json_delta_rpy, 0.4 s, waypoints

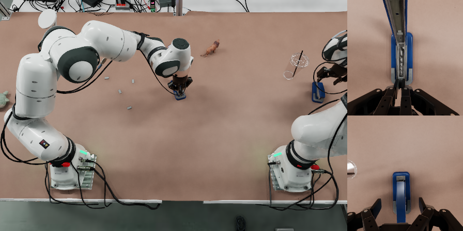R 398 -778 83, 0 0 -100, -22 -98 0, 80. L 358 0 53, -6 -2 -100, 32 -95 0, 10. Camera -286 19 1137, 42 1 -91, 1 -100 -1

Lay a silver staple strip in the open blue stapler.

{"right": {"position": {"x": -0.2, "y": 0.3, "z": 0.2}}, "left": {"position": {"x": 0.0, "y": -0.3, "z": -3.2}, "rotation": {"roll": 0.0, "pitch": -0.2, "yaw": -0.1}, "grip": 0.00}}
